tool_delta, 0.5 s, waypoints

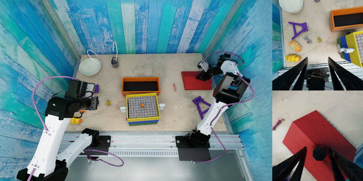R 462 780 566, -35 87 35, 71 0 70, 51. L -249 615 284, 5 88 47, 99 0 -11, 51. Camera 852, -2 87 49, 100 2 0

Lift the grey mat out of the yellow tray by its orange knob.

R518461460496500506501 L500500500500500500499
